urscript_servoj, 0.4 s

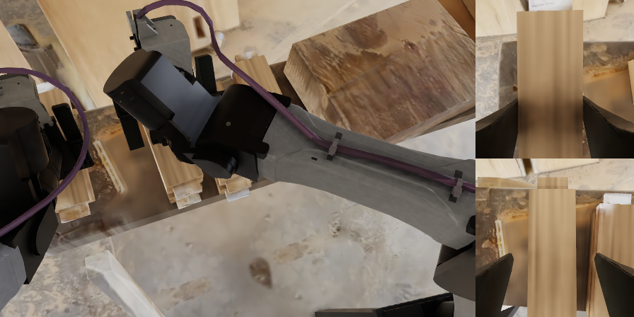R joints 54 126 114 -34 30 32, 386 106 150, 76 19 -63, 20 -98 -6, 87. L joints -9 81 40 8 -12 -12, 384 282 95, 83 9 -55, 14 -99 5, 61. Camera 96 94 660, 36 -15 -92, -19 -98 9
servoj([0.9429, 2.1958, 1.9824, -0.5968, 0.5265, 0.5551]) # right
rq_move(0) # right
servoj([-0.1527, 1.4221, 0.6921, 0.1388, -0.2179, -0.2018]) # left
rq_move(75) # left

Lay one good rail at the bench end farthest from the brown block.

servoj([0.9444, 2.2821, 1.9859, -0.5976, 0.5309, 0.5531]) # right
servoj([-0.1499, 1.5898, 0.6937, 0.1393, -0.2143, -0.2018]) # left
rq_move(121) # left
